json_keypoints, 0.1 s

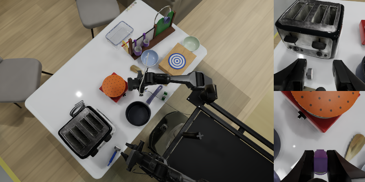R 408 3 166, 34 10 -94, 70 -69 18, 14. L 203 334 237, 82 21 -53, 21 -98 -7, 36. Camera 216 227 1154, 16 -19 -97, -77 -64 0
{"right": {"points": [367.5, -8.2, 277.9, 396.1, 15.1, 162.4, 419.9, -8.2, 168.6]}, "left": {"points": [104.9, 308.4, 300.9, 209.0, 306.8, 235.1, 197.5, 361.2, 239.2]}}

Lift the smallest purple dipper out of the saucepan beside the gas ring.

{"right": {"points": [389.3, -30.0, 263.9, 421.7, -16.5, 148.7, 435.4, -30.5, 152.6]}, "left": {"points": [105.0, 308.3, 300.9, 209.3, 306.8, 235.3, 197.8, 361.2, 239.5]}}
